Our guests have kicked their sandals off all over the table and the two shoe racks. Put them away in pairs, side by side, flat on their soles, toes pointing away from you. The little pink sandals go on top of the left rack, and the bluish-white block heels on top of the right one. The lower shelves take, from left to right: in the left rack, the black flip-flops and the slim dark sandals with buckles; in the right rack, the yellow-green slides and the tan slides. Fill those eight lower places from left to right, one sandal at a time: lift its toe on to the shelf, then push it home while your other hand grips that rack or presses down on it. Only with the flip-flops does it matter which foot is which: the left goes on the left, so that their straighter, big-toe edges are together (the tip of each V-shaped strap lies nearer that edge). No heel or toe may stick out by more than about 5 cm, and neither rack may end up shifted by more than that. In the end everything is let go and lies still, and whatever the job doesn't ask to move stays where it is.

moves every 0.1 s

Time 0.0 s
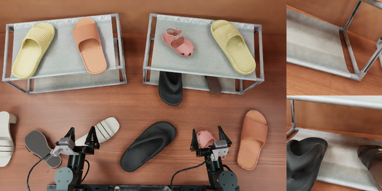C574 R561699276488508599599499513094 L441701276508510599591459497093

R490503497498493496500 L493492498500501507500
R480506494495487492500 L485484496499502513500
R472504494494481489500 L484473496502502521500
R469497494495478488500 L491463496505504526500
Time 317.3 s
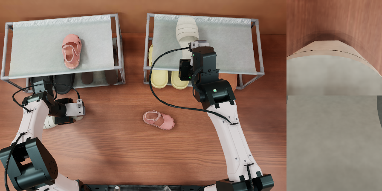C574 R546679336497573568600504500057 L422734298526597502512499401059

R513508529495504499490 L505507497
R509513521496503500490 L502502500
R506518515496503500490
R504517509497502500490
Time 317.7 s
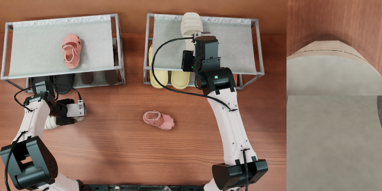C574 R549680342501576565600503495057 L423735297527596501511498401059

R502519506497502500490
R501520503
R501522503
R500527501496500500490
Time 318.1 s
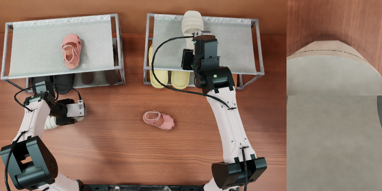C574 R549681343502574567600503494057 L423735297527596501511498401059

R501531498495499500490
R501530499496499500490
R500529498495499500490
R501524497496499500490
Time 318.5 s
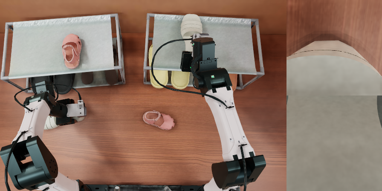C574 R549685343502575566600503494057 L423735297527596501511498401059

R500520498496499500490
R501519497496499500490
R501517497496499500490
R501517497496499500490
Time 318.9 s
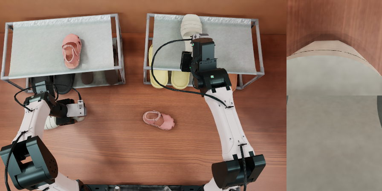C574 R549686343502575566600503494057 L423735297527596501511498401059

R501517497496499500490
R500514497497499501490
R499509499
R498506499
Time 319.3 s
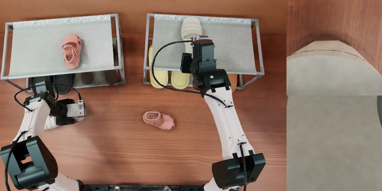C574 R550689343502576565600503493057 L423735297527596501511498401059

R498505498
R498505498
R499504498
R498503498
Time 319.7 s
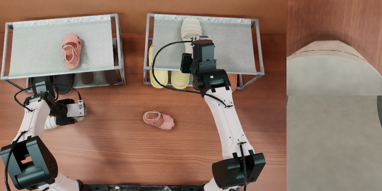C574 R550689343502576565600503494057 L423735297527596501511498401059

R499503499
R499502499
R499502499
R499502499
R499502499
R499502499
R499502499
R499502499
R499502499
R499502499
R499502499
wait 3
R500502499499500499516 L500500500500500500516
R500501499499500500516 L500500500500500500516
R501500500500500500512 L500500500500500500511
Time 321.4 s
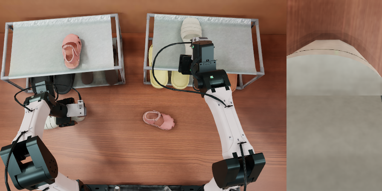C574 R550691342501578563600503494072 L423735297527596501511498401073

R501496504
R501496504
R501496504
R501497503
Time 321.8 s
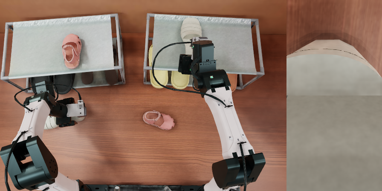C574 R550690342501578563600504494072 L423735297527596501511498401073

R501497502
R501492499 L499493500
R501487497 L498486500
R500471491 L495465501
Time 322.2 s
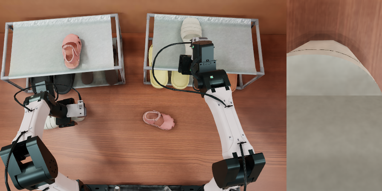C574 R550691341501579561600503494072 L423734296528596498511495401073

R500453488 L492445504
R500444491505501500500 L499449508504503500500
R500445492507501500500 L506461511505505499500
R499460494507501500500 L522478509502507496500
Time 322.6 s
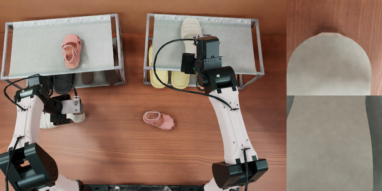C574 R550681338501580560600503494072 L424721297528596496509493401073

R499471496506501500500 L536486508500509493500
R498477497505501500500 L545490510500510491500
R499478497505501500500 L532494508500506492500
R498478497505501501500 L532495507499505492518
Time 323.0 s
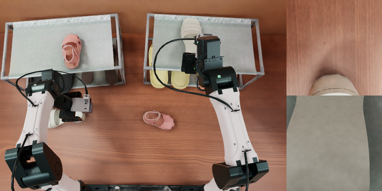C574 R550680338502579561600503494072 L435719298533594492498492400078

R498479497505501501500 L537494506499505492518
R499480497504501501500 L545493507499506492508
R500485498503501501500 L534494505499503493500
R501493499 L533494505499502493500
